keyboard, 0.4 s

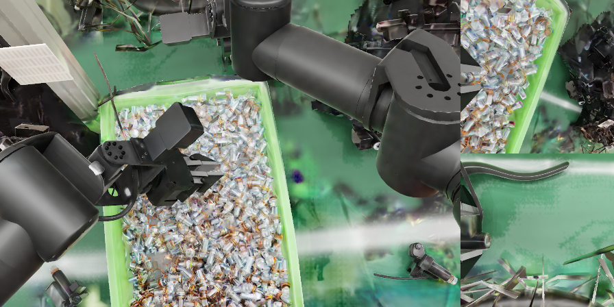R 1 821 436, -9 97 24, -14 -25 96, 39. L -33 737 165, 65 74 17, 44 -18 -88, 14. Camera 860, 0 97 26, 100 0 0

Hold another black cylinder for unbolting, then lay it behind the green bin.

R> d14 r33 s8 e2 j3 z15 L> a3 r9 i3 l4 z15
